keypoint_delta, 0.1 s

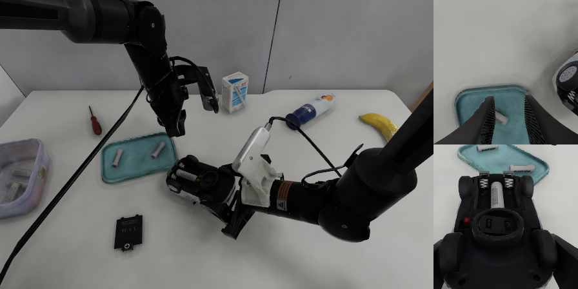R 5 398 241, -75 49 44, 47 -8 88, 80. L -81 357 369, 15 99 8, 24 4 -97, 25. Camera 465, 0 75 66, 100 -1 0

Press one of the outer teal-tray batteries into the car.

R500500500519497536481503464 L489506527503501496465504499
